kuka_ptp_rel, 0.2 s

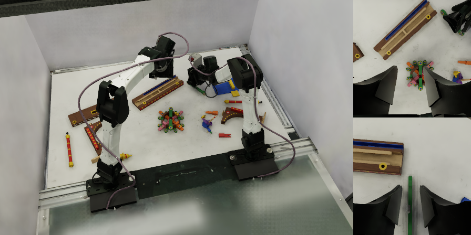R joints 11 117 62 23 -19 -11, 494 -165 46, 73 46 -50, 53 -85 1, 34. L joints -44 110 108 -52 -19 -23, 372 11 222, 63 -15 -76, -23 -97 0, 50. Camera -595 162 1148, 61 -14 -78, -22 -98 0

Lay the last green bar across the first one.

R: PTP_REL {A1 0.23, A2 1.00, A3 0.34, A4 0.67, A5 0.22, A6 0.14}
R: GRIP(33.7)
L: PTP_REL {A1 0.01, A2 0.01, A3 0.14, A4 -0.37, A5 0.18, A6 -0.02}
L: GRIP(50.0)
